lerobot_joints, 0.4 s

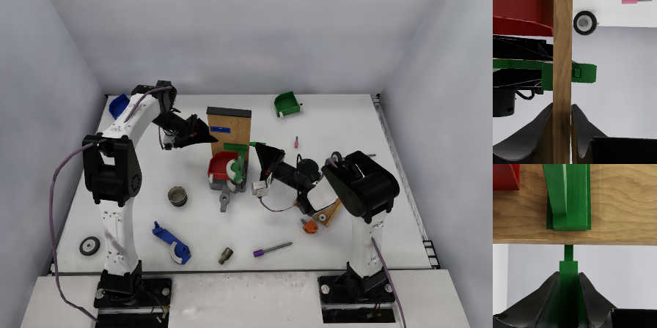R joints 26 118 36 84 -32 -90, 400 -45 127, 53 85 3, -3 -1 100, 11. L joints -9 128 113 -72 45 -96, 418 94 152, -8 -70 -71, 100 -8 -3, 11. Camera -109 9 852, 53 -2 -85, -2 -100 1
{"right_j1.pos": 25.8, "right_j2.pos": 118.0, "right_j3.pos": 35.7, "right_j4.pos": 84.1, "right_j5.pos": -32.1, "right_j6.pos": -89.8, "right_grip.pos": 12, "left_j1.pos": -9.4, "left_j2.pos": 128.4, "left_j3.pos": 112.9, "left_j4.pos": -72.3, "left_j5.pos": 44.8, "left_j6.pos": -96.2, "left_grip.pos": 12}

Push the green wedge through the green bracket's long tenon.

{"right_j1.pos": 26.8, "right_j2.pos": 119.0, "right_j3.pos": 38.4, "right_j4.pos": 82.9, "right_j5.pos": -39.0, "right_j6.pos": -89.8, "right_grip.pos": 0, "left_j1.pos": -10.6, "left_j2.pos": 128.5, "left_j3.pos": 112.9, "left_j4.pos": -72.1, "left_j5.pos": 47.3, "left_j6.pos": -95.9, "left_grip.pos": 0}
